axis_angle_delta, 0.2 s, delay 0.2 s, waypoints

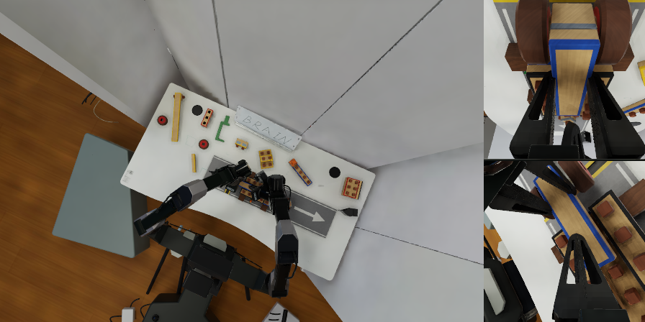R 361 -40 117, 0 69 -72, 71 -51 -49, 0. L 359 22 91, 0 -27 -96, 100 0 0, 31. Camera 330 -4 1430, 10 4 -99, 41 -91 0

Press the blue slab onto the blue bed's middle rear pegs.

right position: 0.0 0.0 0.1; rotation: -0.27 0.65 0.71 0.1
left position: 0.1 0.1 -0.1; rotation: 0.30 0.87 0.39 0.8; gripper: 0.0
